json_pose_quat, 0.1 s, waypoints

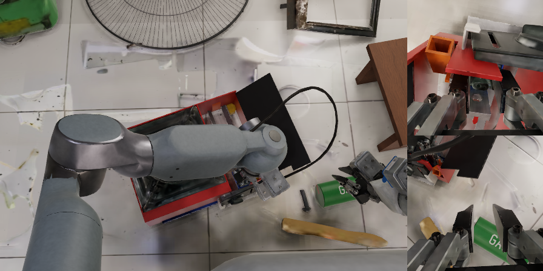R 309 -247 217, 40 35 -85, 70 -71 4, 22. L 332 -58 58, 0 0 -100, -52 85 0, 22. Camera 105 62 1183, 30 -1 -96, -2 -100 0
{"right": {"position": [0.309, -0.247, 0.217], "rotation": [0.088, -0.887, -0.369, -0.262], "gripper": 0.022}, "left": {"position": [0.332, -0.058, 0.058], "rotation": [0.002, 0.269, -0.963, 0.001], "gripper": 0.022}}

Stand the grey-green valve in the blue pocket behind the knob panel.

{"right": {"position": [0.307, -0.247, 0.207], "rotation": [0.081, -0.863, -0.429, -0.255]}, "left": {"position": [0.333, -0.057, 0.091], "rotation": [0.001, 0.270, -0.963, 0.007], "gripper": 0.021}}
